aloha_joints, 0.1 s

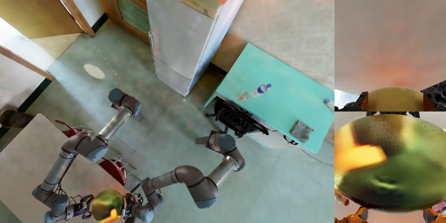R joints 231 -37 75 -170 -109 200, -717 76 64, -27 64 -72, 92 40 1, 87. L joints -97 -26 34 -72 -53 -129, -796 249 76, 28 -64 -71, 92 40 0, 88. Camera -171 -55 1366, 18 8 -98, 39 -92 0
[-1.689, -0.447, 0.594, -1.257, -0.929, -2.245, 1.00, 4.028, -0.641, 1.312, -2.961, -1.904, 3.497, 1.00]

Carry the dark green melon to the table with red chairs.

[-1.696, -0.403, 0.535, -1.257, -0.909, -2.220, 1.00, 4.051, -0.583, 1.204, -2.908, -1.945, 3.541, 1.00]
